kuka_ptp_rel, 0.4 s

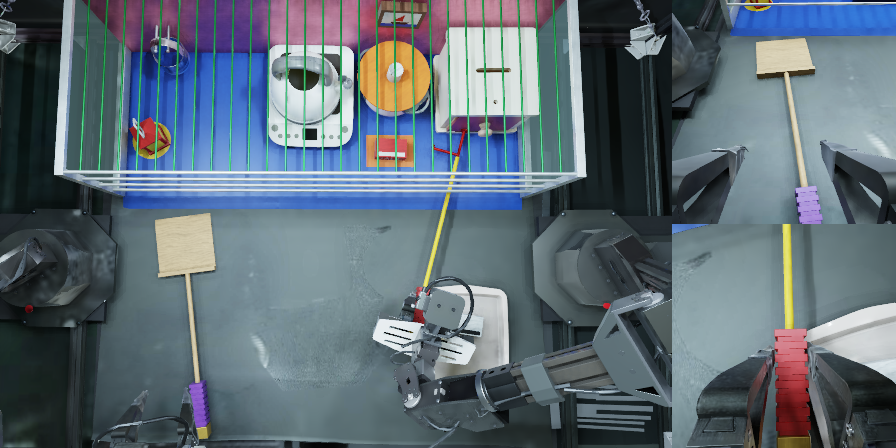R joints 28 19 21 -28 81 147, -56 -167 42, 61 -17 -78, -27 -96 0, 23. L joints -57 25 4 25 109 -151, -197 241 112, 81 3 -58, 3 -100 -2, 53. Camera -1 -7 853, 9 -2 -100, 0 -100 2

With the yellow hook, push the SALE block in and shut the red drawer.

R: PTP_REL {A1 -0.52, A2 0.02, A3 0.51, A4 -0.31, A5 -0.65, A6 -0.12}
R: GRIP(0.0)
L: GRIP(54.0)
